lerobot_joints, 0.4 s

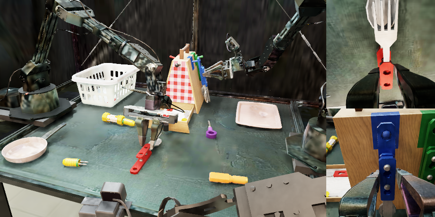R joints -58 18 31 104 61 -141, 284 -85 142, -6 97 -22, 100 6 -1, 21. L joints -9 32 -4 -15 62 -88, -118 2 40, -24 -1 -97, -3 -100 2, 19. Camera -727 -251 432, 87 29 -40, 32 -95 0
{"right_j1.pos": -57.8, "right_j2.pos": 18.4, "right_j3.pos": 31.1, "right_j4.pos": 103.8, "right_j5.pos": 61.1, "right_j6.pos": -140.6, "right_grip.pos": 34, "left_j1.pos": -8.5, "left_j2.pos": 32.3, "left_j3.pos": -4.0, "left_j4.pos": -14.5, "left_j5.pos": 61.5, "left_j6.pos": -88.3, "left_grip.pos": 30}

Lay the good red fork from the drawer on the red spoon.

{"right_j1.pos": -55.9, "right_j2.pos": 20.3, "right_j3.pos": 29.5, "right_j4.pos": 105.6, "right_j5.pos": 59.9, "right_j6.pos": -141.5, "right_grip.pos": 0, "left_j1.pos": -8.2, "left_j2.pos": 32.3, "left_j3.pos": -4.0, "left_j4.pos": -14.7, "left_j5.pos": 61.8, "left_j6.pos": -88.2, "left_grip.pos": 0}
